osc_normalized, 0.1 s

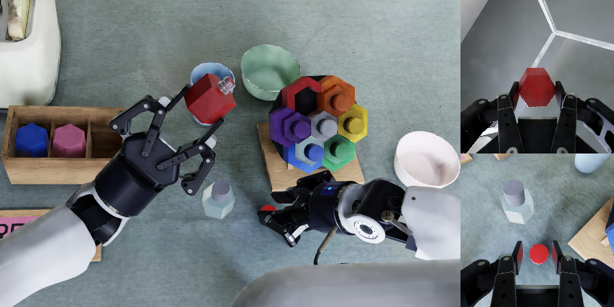R 376 -38 49, 43 48 -77, 75 -66 1, 40. L 396 95 290, 36 -64 68, 53 74 42, 53. Camera -24 178 845, 53 -17 -83, -11 -99 13

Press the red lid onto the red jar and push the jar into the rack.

[-0.004, -0.011, -0.033, -0.002, 0.012, 0.001, 0.08, 0.000, 0.000, 0.000, 0.000, 0.000, 0.000, 0.72]
